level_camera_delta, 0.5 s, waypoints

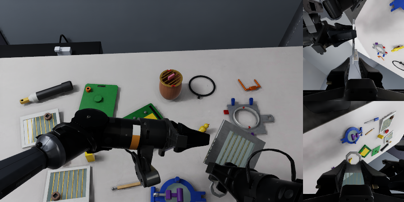R 150 538 186, -32 84 44, -85 -46 25, 42. L 97 481 254, 96 28 6, -26 77 58, 24. Camera 719, 0 81 59, 100 0 0

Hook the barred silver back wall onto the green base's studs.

R500500500500500500458 L503502495500503499499
